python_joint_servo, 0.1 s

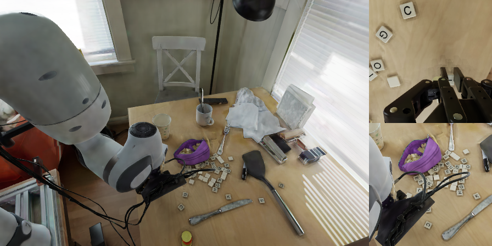R joints -21 22 13 -150 -34 170 -65, 407 -7 31, 0 0 -100, -100 -1 0, 17. Camera 325 -344 723, 37 61 -70, 86 -51 1
arm.servo_j([-0.371, 0.386, 0.230, -2.617, -0.601, 2.964, -1.133])
arm.gripper.move(0.017)

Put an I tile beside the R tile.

arm.servo_j([-0.334, 0.433, 0.194, -2.585, -0.625, 2.982, -1.112])
arm.gripper.move(0.000)
